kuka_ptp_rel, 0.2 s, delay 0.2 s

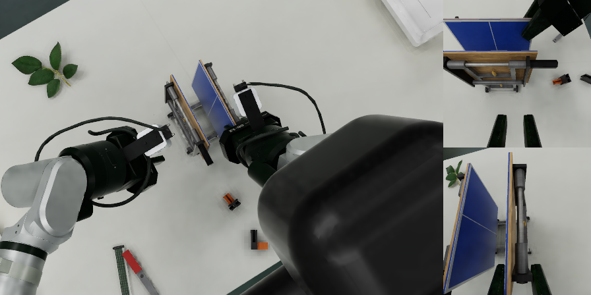R joints -24 -25 52 -119 18 79 -15, 302 -56 151, 63 7 -77, -10 -98 -18, 23. L joints -55 57 -53 -90 -80 -54 -21, 345 105 182, -6 -61 -79, -99 11 -1, 17. Camera 156 80 1167, 13 -9 -99, -56 -83 0

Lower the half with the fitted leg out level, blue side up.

R: PTP_REL {A1 1.62, A2 -2.02, A3 -1.07, A4 -0.62, A5 -1.09, A6 -4.37, A7 1.57}
R: GRIP(0.0)
L: GRIP(16.6)
